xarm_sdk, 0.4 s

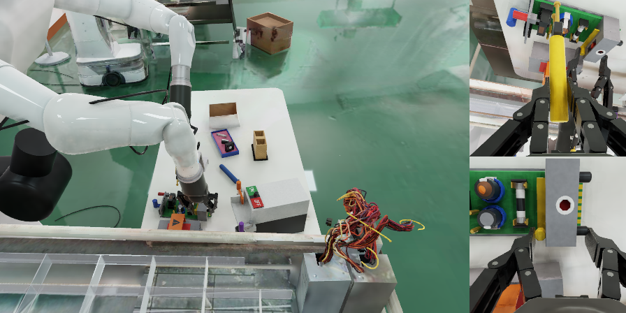R 466 -81 37, 4 26 -97, 100 -5 3, 54. L 382 29 159, 2 -67 -74, 97 18 -14, 18. Camera 623 -801 876, -5 77 -64, 100 6 -1
right.set_servo_cartesian([465.7, -81.0, 37.0, 178.1, -14.9, 87.7])
right.set_gripper_position(458)
left.set_servo_cartesian([382.5, 28.8, 158.6, -169.2, 40.9, 107.6])
left.set_gripper_position(153)

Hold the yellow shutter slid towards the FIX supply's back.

right.set_servo_cartesian([463.1, -84.2, 37.0, 178.3, -14.9, 92.1])
right.set_gripper_position(353)
left.set_servo_cartesian([392.9, 71.6, 161.1, -163.7, 40.2, 118.6])
left.set_gripper_position(0)
